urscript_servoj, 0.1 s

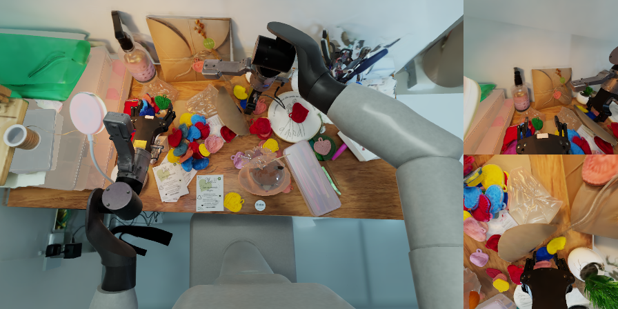R joints 73 9 -91 -51 21 50 56, 518 -29 14, 3 14 -99, 97 -24 0, 46. L joints 20 12 -2 -119 -11 25 -4, 467 220 121, 95 -15 -29, -16 -99 0, 71. Camera 193 29 756, 22 0 -98, -4 -100 -1
servoj([1.2719, 0.1592, -1.5839, -0.8840, 0.3711, 0.8645, 0.9818]) # right
rq_move(91) # right
servoj([0.3547, 0.2066, -0.0319, -2.0778, -0.1866, 0.4423, -0.0728]) # left
rq_move(0) # left

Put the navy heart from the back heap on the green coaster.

servoj([1.3046, 0.1741, -1.5793, -0.9403, 0.3767, 0.9133, 1.0007]) # right
rq_move(114) # right
